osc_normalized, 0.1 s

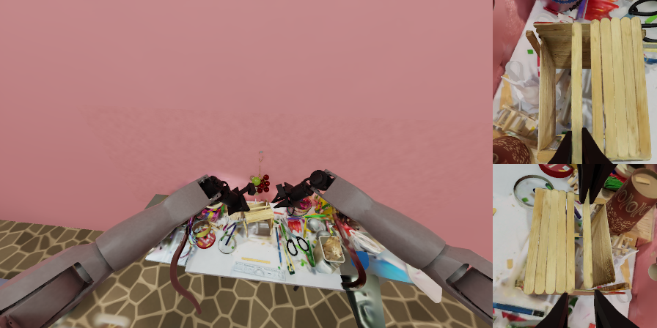R 602 -61 157, 2 72 -70, 95 20 24, 20. L 593 59 137, 13 -61 -78, -98 -19 -1, 8. Base. Camera 157 58 755, 76 0 -65, 1 -100 0

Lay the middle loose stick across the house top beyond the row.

[0.001, 0.001, 0.003, 0.003, -0.003, 0.000, 0.55, 0.002, 0.000, 0.002, 0.000, 0.000, 0.000, 0.89, 0.000, 0.000, 0.000]
